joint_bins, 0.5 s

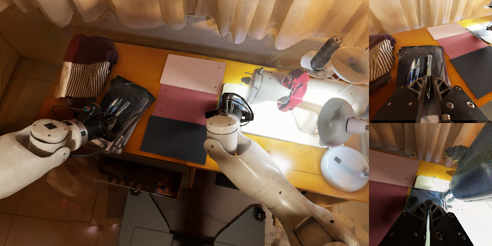R joints -62 -74 38 -91 64 37 -71, 523 -78 26, 73 -18 -66, -5 -98 21, 0. L joints -19 -7 56 -109 -78 9 1, 431 303 51, 63 -33 -71, -47 -88 0, 10. Camera 117 32 800, 39 5 -92, 11 -99 -1

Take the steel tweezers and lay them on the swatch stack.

126 126 131 128 124 131 130 0 133 123 130 131 125 120 131 0
